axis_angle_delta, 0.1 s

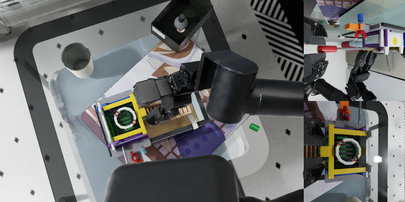R 312 -35 184, 0 50 -87, 100 0 0, 22. L 81 73 176, 67 -74 -1, 1 0 100, 15. Camera 130 16 1174, 20 -7 -98, -33 -94 0

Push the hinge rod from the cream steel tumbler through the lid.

right position: 0.0 0.0 0.0; rotation: 0.75 0.65 0.14 0.1; gripper: 0.0
left position: 0.7 0.1 0.1; rotation: -0.01 -0.15 0.99 2.4; gripper: 0.0
